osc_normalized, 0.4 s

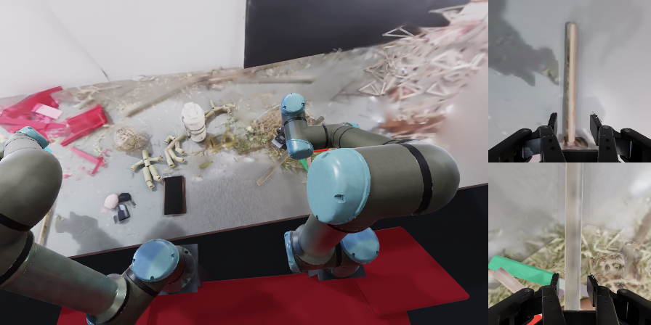R 427 -189 70, 11 -13 -98, 77 64 0, 40. L 284 802 105, 1 0 -100, -6 100 0, 47. Camera -137 38 982, 49 -3 -87, -8 -100 -2

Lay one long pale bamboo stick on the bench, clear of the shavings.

[0.009, -0.011, -0.088, 0.000, 0.000, 0.000, 0.11, 0.000, 0.001, 0.100, 0.000, 0.000, 0.000, -0.07]
